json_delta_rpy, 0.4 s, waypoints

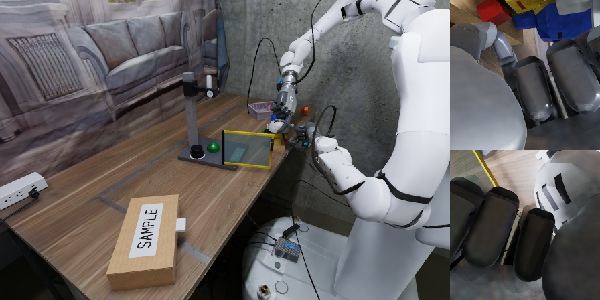R 379 -105 118, 45 19 -87, 37 -93 0, 69, tips -52 -122 237, -51 -209 237, -13 -141 136, 7 -140 130, 21 -146 122. L 315 -132 44, 93 -8 -36, 6 -93 36, 0, tips -51 165 212, -53 171 212, -25 149 130, -6 151 126, 10 156 118. Camera 98 807 546, 44 -74 -51, -86 -51 0

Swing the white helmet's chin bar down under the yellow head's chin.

{"right": {"position": {"x": -0.2, "y": 0.0, "z": 0.0}, "grip": 0.67, "index": {"index_x": -0.1, "index_y": -0.2, "index_z": 0.0}}, "left": {"position": {"x": 9.5, "y": 4.7, "z": -3.3}, "rotation": {"roll": 0.1, "pitch": -0.3, "yaw": 0.3}, "thumb": {"thumb_x": -0.3, "thumb_y": -0.4, "thumb_z": 0.3}, "index": {"index_x": -0.1, "index_y": 0.1, "index_z": 0.1}}}
